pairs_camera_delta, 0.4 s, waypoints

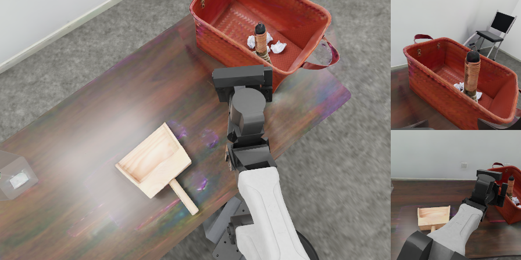R 125 -129 625, 12 -87 48, 96 -2 -27, 73. Camera 757, 0 -25 -97

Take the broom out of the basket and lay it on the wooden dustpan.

position x=+26 y=-57 z=-5 rotation rx=+13.7 ry=+2.0 rz=+4.9 grip=+1
